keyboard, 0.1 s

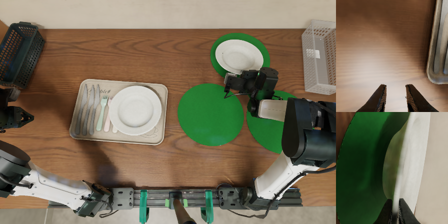R 321 724 425, -2 52 85, 0 -85 52, 7. L -490 663 204, 25 93 27, 97 -26 1, 22. Camera 785, 1 95 33, 100 -1 0

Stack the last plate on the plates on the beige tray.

R> a21 r4 s13 q2 x7 L> x1
